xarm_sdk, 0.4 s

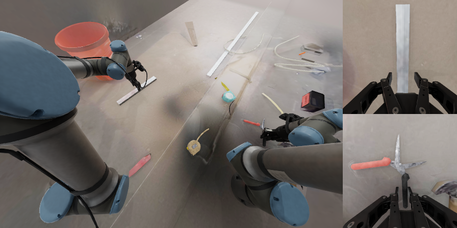R 261 -585 -13, 0 0 -100, -44 -90 0, 27. L 639 286 10, 0 0 -100, -70 -72 0, 65. Camera 123 1 620, 43 1 -90, 1 -100 -1
right.set_servo_cartesian([261.4, -585.2, -12.6, -180.0, 0.0, -26.0])
right.set_gripper_position(259)
left.set_servo_cartesian([639.5, 285.6, 10.2, -179.8, 0.0, -44.3])
left.set_gripper_position(631)

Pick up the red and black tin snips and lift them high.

right.set_servo_cartesian([261.0, -584.4, -3.9, -180.0, 0.0, -26.0])
right.set_gripper_position(0)
left.set_servo_cartesian([639.4, 285.5, 10.2, -179.8, 0.0, -44.3])
